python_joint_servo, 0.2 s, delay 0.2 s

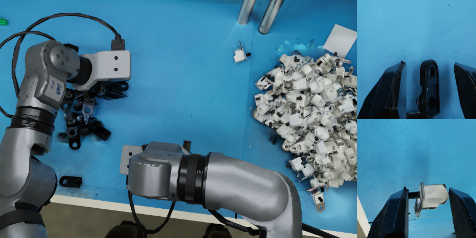R joints -105 -14 81 5 74 91 13, 239 -9 49, 10 -17 -98, 100 4 9, 32. L joints -73 38 -47 63 -9 3 -75, 376 128 19, 8 -56 -82, -99 -17 2, 37. Camera 173 -9 837, 18 3 -98, 15 -99 0
right.servo_j([-1.839, -0.238, 1.407, 0.090, 1.300, 1.593, 0.229])
right.gripper.move(0.032)
left.servo_j([-1.280, 0.665, -0.821, 1.092, -0.151, 0.047, -1.316])
left.gripper.move(0.037)

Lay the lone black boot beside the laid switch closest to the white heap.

right.servo_j([-1.857, -0.131, 1.588, 0.198, 1.355, 1.479, 0.194])
right.gripper.move(0.000)
left.gripper.move(0.036)
